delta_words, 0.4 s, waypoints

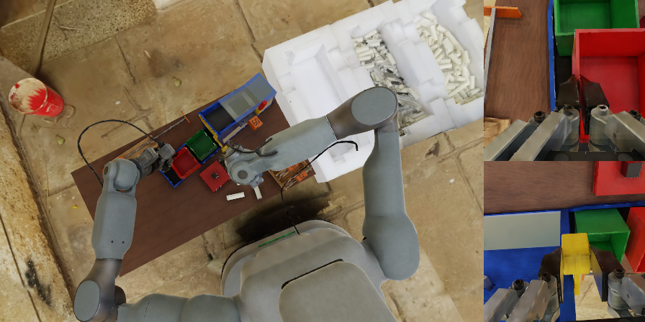R -49 1135 138, -22 94 26, -76 1 -65, 24. L -245 1217 140, 40 86 32, 62 0 -78, 3. Camera 1493, 0 100 9, 100 0 0

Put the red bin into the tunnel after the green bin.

R right 0 close 24 L left 6 down 3 away 12 ccw 1 close 3
